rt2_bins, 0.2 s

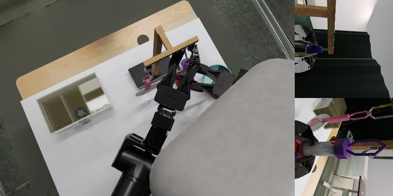R 320 -150 177, 75 57 -32, 61 -80 1, 30. L 332 -145 377, 65 -71 26, -74 -67 0, 16. Camera 157 65 1023, 16 -8 -98, -44 -90 0

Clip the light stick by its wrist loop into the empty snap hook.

0 135 128 128 128 128 128 255 128 128 128 128 128 128 255
